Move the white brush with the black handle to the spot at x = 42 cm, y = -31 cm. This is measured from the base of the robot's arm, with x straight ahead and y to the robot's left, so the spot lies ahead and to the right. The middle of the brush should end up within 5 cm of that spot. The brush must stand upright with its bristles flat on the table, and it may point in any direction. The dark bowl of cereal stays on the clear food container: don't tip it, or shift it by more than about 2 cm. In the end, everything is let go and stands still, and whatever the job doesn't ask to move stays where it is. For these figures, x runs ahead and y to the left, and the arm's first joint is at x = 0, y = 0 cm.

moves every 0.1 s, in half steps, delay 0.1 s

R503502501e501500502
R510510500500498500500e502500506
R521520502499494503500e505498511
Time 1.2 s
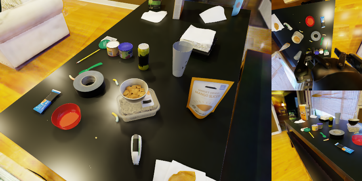C548 R417528389506599511419499559087e367465270

R537534504501490504500e508498519
R557546505502486506500e514498527
R570560503503482508500e517498532
R580570501504480509500e522498539
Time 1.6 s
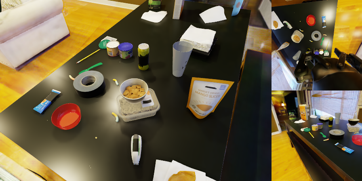C548 R423533389505599511416498555087e369465273

R590580497504478509500e527498542
R599588493504476509500e533500545
R608596484507476510500e539502546
R615604477508474509500e544504547
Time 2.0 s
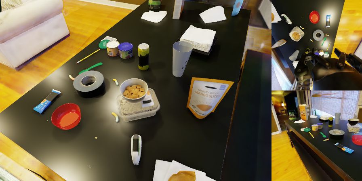C548 R437546387499599512411494545087e373465279

R622610465510474508500e548506545
R625614453512474506500e554508543
R626618440512474504500e558510538
R626620426513476501500e561512536
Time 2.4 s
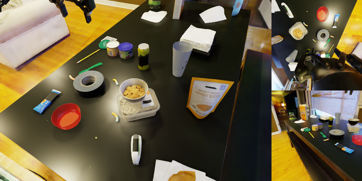C548 R456563380495599516406489534087e381466285

R624624412512476499500e565514531
R619624401513478498500e567516527
R611624390512480497500e570520520
R604624380510480493500e571522515
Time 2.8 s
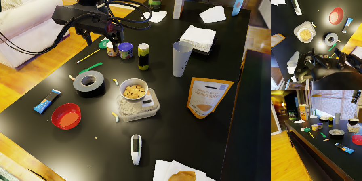C548 R475583365493598520403488523087e390468290

R594620372509482492500e571522507
R582616368509482492500e570524500
R569612368506484491500e568524497
R558606368505484489500e565526492
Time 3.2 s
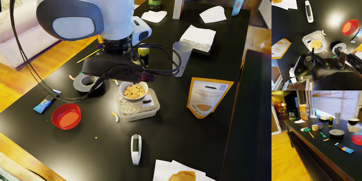C548 R489601343495597522401492514087e401472291

R545598372503486491500e560524488
R534590377502486492500e554524487
R526580385502488492500e547522484
R518570395500488490500e542520483
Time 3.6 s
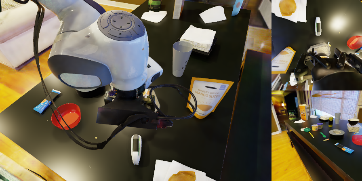C548 R494616323497598522400495508087e410475289

R511558407499490491500e535518483
R507546422498492494500e527514486
R504534442499494496500e519510489
R504520463501496494500e512506492
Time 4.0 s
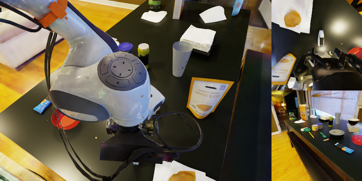C548 R495625309499598520400498504087e415478287

R504508481e504502495
R503500491
R502496496
R503496498
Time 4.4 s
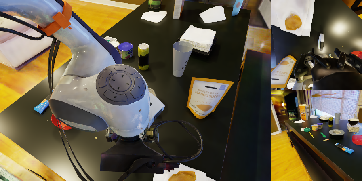C548 R496627307500598520400499503087e416479287

R502496496
R501496497
R501496497
R501496497
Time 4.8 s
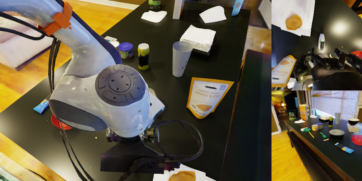C548 R496627307500598521400500503087e416479286

R501496497
R501496497
R499496498
hold
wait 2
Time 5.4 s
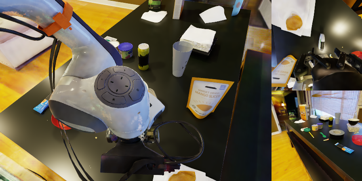C548 R496627307501598521400500503087e416479286

R498496501
R499516506500500500474
R502536511500500500474
R504562517501498502477
R505586521501498502487
